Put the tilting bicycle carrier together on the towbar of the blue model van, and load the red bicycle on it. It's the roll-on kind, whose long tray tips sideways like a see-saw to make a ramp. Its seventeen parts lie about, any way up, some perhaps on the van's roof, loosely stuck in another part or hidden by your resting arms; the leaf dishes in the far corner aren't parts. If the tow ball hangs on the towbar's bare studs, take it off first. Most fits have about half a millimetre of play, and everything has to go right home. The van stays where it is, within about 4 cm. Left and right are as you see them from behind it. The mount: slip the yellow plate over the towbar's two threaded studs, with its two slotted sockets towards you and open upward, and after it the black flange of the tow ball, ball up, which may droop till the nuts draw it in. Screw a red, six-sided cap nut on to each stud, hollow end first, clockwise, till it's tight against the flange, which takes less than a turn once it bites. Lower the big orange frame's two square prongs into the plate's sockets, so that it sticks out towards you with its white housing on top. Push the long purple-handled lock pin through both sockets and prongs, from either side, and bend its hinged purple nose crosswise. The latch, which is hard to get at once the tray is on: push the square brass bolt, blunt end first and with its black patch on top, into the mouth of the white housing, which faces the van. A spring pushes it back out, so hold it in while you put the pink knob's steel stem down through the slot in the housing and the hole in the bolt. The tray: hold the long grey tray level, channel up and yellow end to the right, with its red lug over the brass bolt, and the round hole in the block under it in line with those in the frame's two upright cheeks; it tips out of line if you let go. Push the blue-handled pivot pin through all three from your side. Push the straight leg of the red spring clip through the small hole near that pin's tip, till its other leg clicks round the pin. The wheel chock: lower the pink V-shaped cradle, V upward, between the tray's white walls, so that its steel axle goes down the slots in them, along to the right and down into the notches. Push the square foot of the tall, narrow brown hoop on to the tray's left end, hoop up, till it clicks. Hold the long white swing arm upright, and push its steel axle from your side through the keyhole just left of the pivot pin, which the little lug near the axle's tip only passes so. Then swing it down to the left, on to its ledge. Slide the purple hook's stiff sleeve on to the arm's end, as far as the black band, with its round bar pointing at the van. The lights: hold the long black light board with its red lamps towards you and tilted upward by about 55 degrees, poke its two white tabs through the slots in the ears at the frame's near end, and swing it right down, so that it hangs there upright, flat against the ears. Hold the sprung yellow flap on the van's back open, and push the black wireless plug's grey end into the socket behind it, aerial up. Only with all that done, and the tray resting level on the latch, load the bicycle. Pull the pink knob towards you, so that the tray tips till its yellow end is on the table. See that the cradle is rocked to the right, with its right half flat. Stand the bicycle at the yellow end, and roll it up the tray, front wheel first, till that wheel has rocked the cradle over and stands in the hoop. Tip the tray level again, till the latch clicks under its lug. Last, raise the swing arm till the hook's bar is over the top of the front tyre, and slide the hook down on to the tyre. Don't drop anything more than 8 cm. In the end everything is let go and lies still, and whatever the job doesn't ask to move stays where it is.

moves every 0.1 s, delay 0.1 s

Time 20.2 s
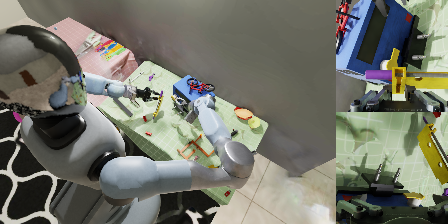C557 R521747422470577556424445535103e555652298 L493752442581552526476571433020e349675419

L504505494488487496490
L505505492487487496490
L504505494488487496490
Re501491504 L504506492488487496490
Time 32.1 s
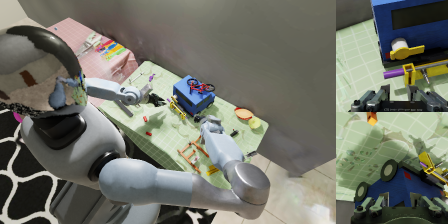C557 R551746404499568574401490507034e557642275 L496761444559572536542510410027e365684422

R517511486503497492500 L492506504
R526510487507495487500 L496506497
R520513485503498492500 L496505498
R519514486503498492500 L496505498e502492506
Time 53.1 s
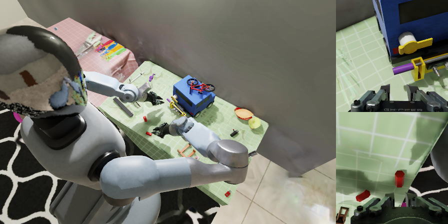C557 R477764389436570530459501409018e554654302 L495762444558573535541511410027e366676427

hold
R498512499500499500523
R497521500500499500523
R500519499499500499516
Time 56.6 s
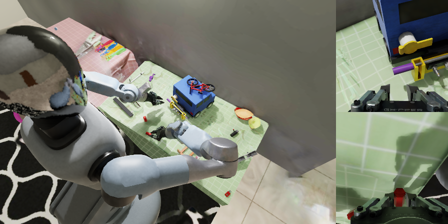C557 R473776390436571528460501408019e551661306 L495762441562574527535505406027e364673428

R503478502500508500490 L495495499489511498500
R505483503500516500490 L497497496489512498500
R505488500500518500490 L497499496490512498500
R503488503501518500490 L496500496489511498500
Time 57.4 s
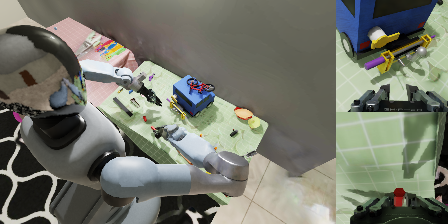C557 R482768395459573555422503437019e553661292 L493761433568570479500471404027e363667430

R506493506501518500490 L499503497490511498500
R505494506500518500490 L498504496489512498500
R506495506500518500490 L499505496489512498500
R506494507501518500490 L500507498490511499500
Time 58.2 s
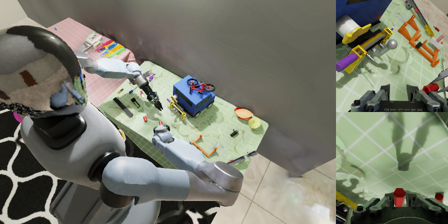C557 R492765401498574567401507489019e549673289 L493763426557553437467444423027e384673433

R506497509501518500490 L500501503
R506498509501518500490
R508499509500518499490
R510500509500519499490
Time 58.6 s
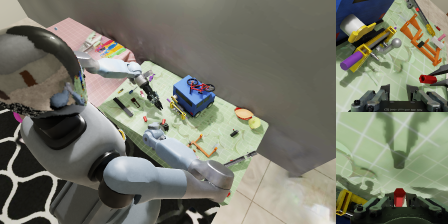C557 R496764405518573566402509517019e543682294 L492763427558553438468445423027e386673433

R510501509500519500490
R510502508500518500490
R512502509500519499490
R511503508500519499490
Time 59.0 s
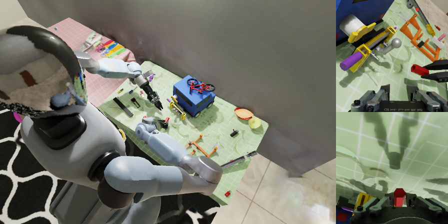C557 R501765408537573558411510544019e536691302 L492763427557553438468445423027e386673433

R510505508500519499490
R511507508500519499490
R510509507500519499490
R510510505499519499490e471518518
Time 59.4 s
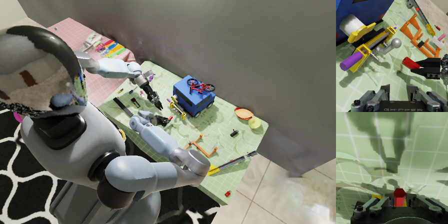C557 R505766411553571546426511567019e526698310 L493763427557553438468445423027e386673433

R506507503499511500490e480512509
R506504503500504500490
R509501504
R507500505500502500490
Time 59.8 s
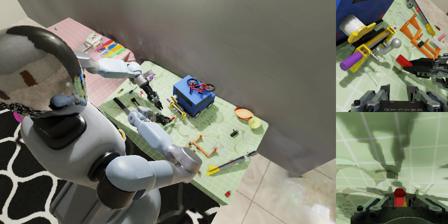C557 R507769412557572540433512574019e521701314 L493763427557553438468445423027e386673433

R506499505
R505500505
R505500505
R505499505
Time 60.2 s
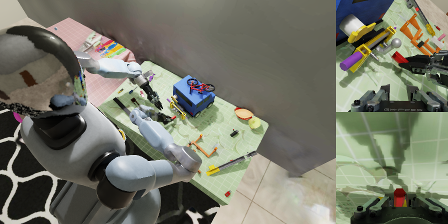C557 R510769414558572539434512575019e521701315 L493763427557553438468445423027e386673433

R504499504500501500490
R502499502
hold
hold
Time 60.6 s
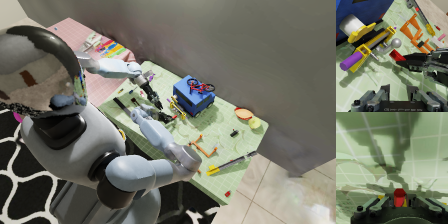C557 R511769415558572539435512575019e521700315 L493763427557553438468445423027e386673433

hold
R503499502
R506498503
R507499504
R507500503
R505500501
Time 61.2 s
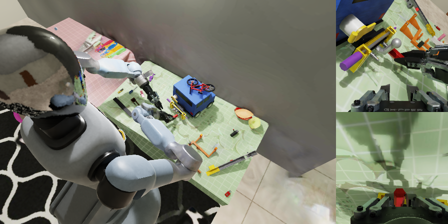C557 R512768416558572539435512575019e521700316 L493763427557553438468445423027e386673433

R505500501
R505500502
R505500502
R504500502
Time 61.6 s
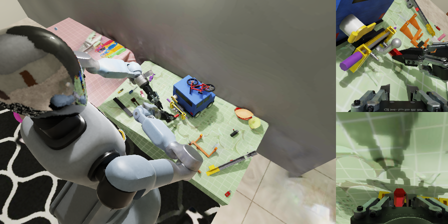C557 R514768417558572539435512575019e522699316 L493763427557553438468445423027e386673433

R503500501
R502500500
hold
R502500501
R502500501
R501500501
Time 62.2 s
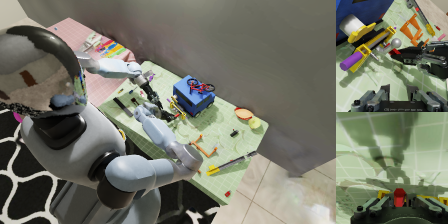C557 R514769418558572539435512575019e522699316 L493763427557553438468445423027e386673433

R501500501
R501500501
R500500502
hold
Re503496503
Re503496503
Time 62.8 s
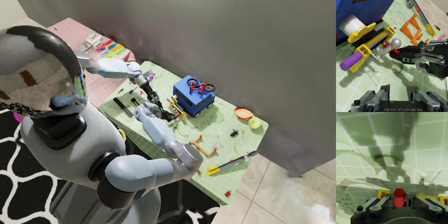C557 R515768418558572539435512575019e522699317 L493763427557553438468445423027e386673433

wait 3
R500500501
R501500501
R502500502
R502500502501500499490
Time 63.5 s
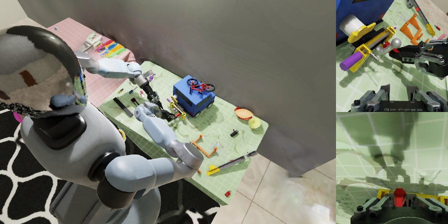C557 R515768418558572539435512575019e522698317 L493763427557553438468445423027e386673433

hold
hold
hold
hold
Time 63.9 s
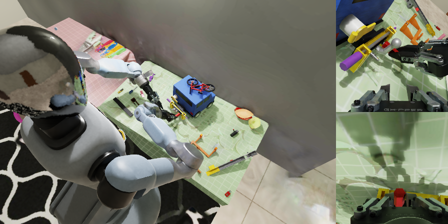C557 R515769419558571539435511575019e523698315 L493763427557553438468445423027e386673433

R501500501503501503490
R502499501506501506490
R501499502510500509490
R502499503512500510490
R502499503513500511490
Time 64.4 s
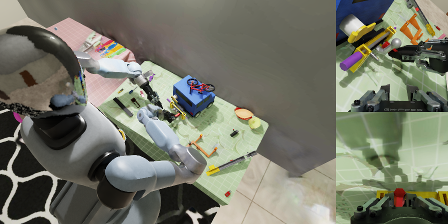C557 R515769419551572547435495576019e526699309 L493763427557553438468445423027e386673433

R501498502515500512490
R501497502515500512490
R501497502514500511490
R502497502514500512490
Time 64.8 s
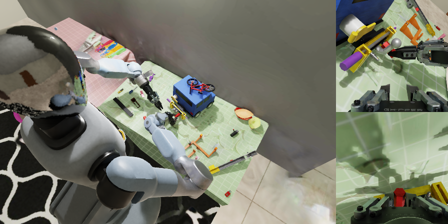C557 R515769419538568562438469572019e529699295 L493763427557553438468445423027e386673433

R502497502515500512490
R502497501515501512490
R502498501514501512490
R502498501514501511490
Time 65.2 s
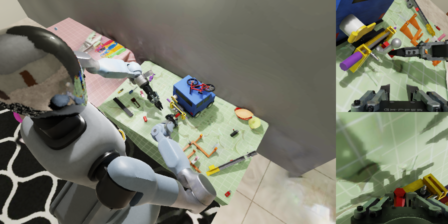C557 R515769420526560576446444563019e530700283 L493763427557553438468445423027e386673433

R503498501514501511490
R503498501514501512490
R503498501514501512490
R503499501514501511490
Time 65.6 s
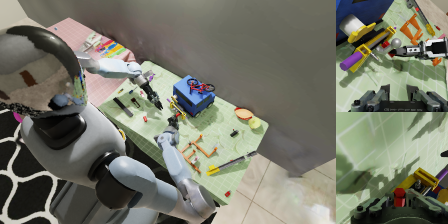C557 R515769420517546587458423549019e527702274 L493763427557553438468445423027e386673433

R503499501514501511490
R503499501514501512490
R504499501514501512490
R504499501513501511490
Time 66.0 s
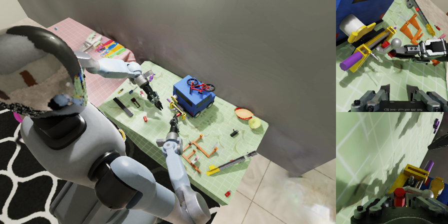C557 R514768420510530595473409531019e522705269 L493763427557553438468445423027e386673433

R504500501512501511490
R504500501510501508490
R504500501507501506490
R504500501503501503490
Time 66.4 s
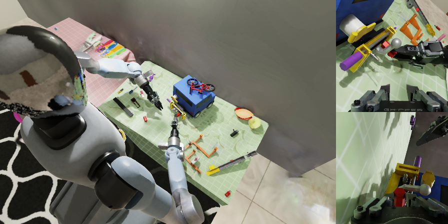C557 R514768420507516598485403517019e518708269 L493763427557553438468445423027e386673433

R504500501
R504500501
R504500501
R504500501
R504500501
R504500501
R504500501
R504500501
R504500501
R504500501
R504500501
R504500501
R504500502500501501514
R505500504501502502513
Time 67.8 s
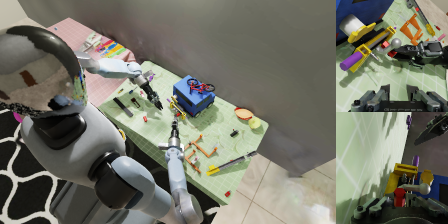C557 R515768420507516598486402517020e517709269 L493763427557553438468445423027e386673433

R504500503498502499511
R501500501494500495500
R499497501490499492500
R498496501487500489500
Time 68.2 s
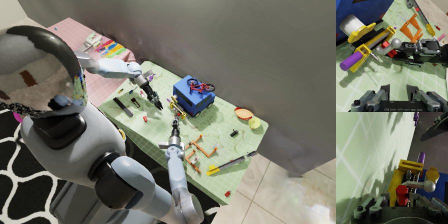C557 R517770421511524596480406526031e519707270 L493763427557553438468445423027e386673433

R496495501487499489500
R495496501488499489500
R496495501488499489500
R495496501487499489500
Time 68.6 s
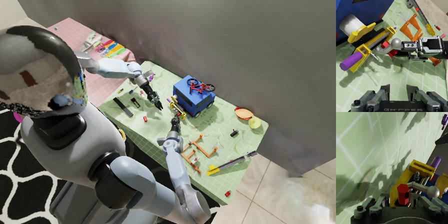C557 R517770420516541589464418545031e525703272 L493763427557553438468445423027e386673433

R497495502487499489500
R496496502487499489500
R495496502487499489500
R495497502487499489500
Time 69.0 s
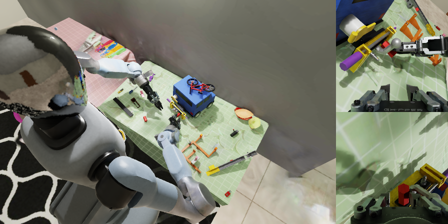C557 R518770420525556579451437560031e529701280 L493763427557553438468445423027e386673433

R495497502487499489500
R496498501487499489500
R496497501487499489500
R497498501487499489500
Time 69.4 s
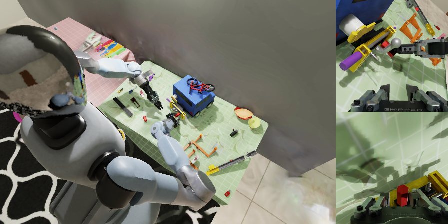C557 R517770420536566567442460571031e530699291 L493763427557553438468445423027e386673433

R497499502487499489500
R499500500486499488500
R499500500486499488500
R500500501486500488500
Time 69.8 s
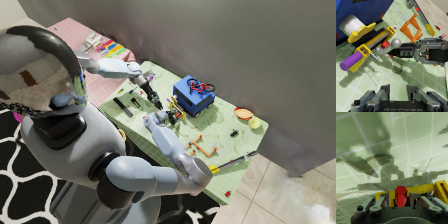C557 R517769420547571553436485576031e528698305 L493763427557553438468445423027e386673433

R501500500486500488500
R501500500486500488500
R501501500489500491500
R500501500491500493500
